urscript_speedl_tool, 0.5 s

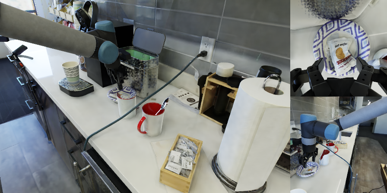R -133 439 837, 11 99 8, 55 0 -83, 66. Camera 528, 1 52 86, 100 -2 0

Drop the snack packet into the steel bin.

speedl(in_tool([0.009, 0.002, 0.045, 0.05, 0.00, -0.36]), a=5)
rq_move(57)
